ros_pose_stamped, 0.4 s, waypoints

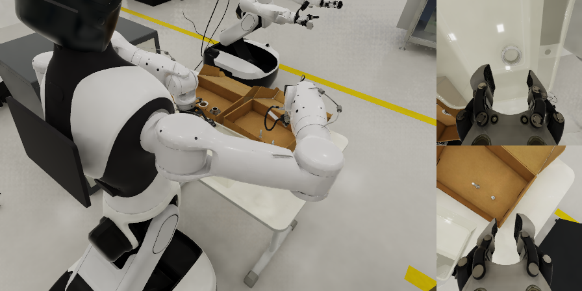R 528 -288 175, 46 25 -85, 47 -88 0, 33. L 309 39 82, -11 -16 -98, -98 18 8, 64. Camera -307 -582 879, 57 44 -69, 61 -79 0
right_pose: {position: {x: 0.5279, y: -0.2881, z: 0.1747}, orientation: {x: -0.933, y: -0.235, z: -0.266, w: 0.068}}
right_gripper: {position: 0.0328}
left_pose: {position: {x: 0.3090, y: 0.0395, z: 0.0815}, orientation: {x: 0.640, y: -0.762, z: 0.027, w: 0.096}}
left_gripper: {position: 0.0639}

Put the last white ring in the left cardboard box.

right_pose: {position: {x: 0.5278, y: -0.2880, z: 0.1744}, orientation: {x: -0.933, y: -0.234, z: -0.266, w: 0.068}}
right_gripper: {position: 0.0342}
left_pose: {position: {x: 0.2988, y: 0.0313, z: 0.0198}, orientation: {x: 0.634, y: -0.767, z: 0.022, w: 0.094}}
left_gripper: {position: 0.0654}
